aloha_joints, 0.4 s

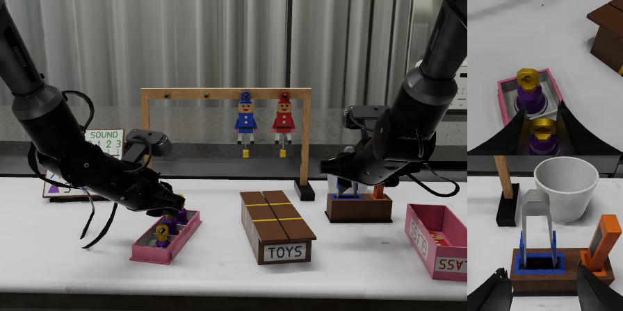R joints 7 106 -47 6 -23 -2, 462 -250 96, 85 5 -52, 6 -100 0, 50. L joints -25 113 -47 13 -27 -10, 409 73 57, 70 -43 -58, -52 -85 1, 19. Camera -271 -71 323, 97 5 -25, 5 -100 0
[-0.441, 1.977, -0.821, 0.228, -0.465, -0.171, 0.19, 0.119, 1.844, -0.813, 0.100, -0.410, -0.041, 0.50]

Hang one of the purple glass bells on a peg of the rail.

[-0.451, 1.770, -0.893, 0.418, -0.213, -0.396, 0.14, 0.119, 1.844, -0.813, 0.100, -0.410, -0.041, 0.50]
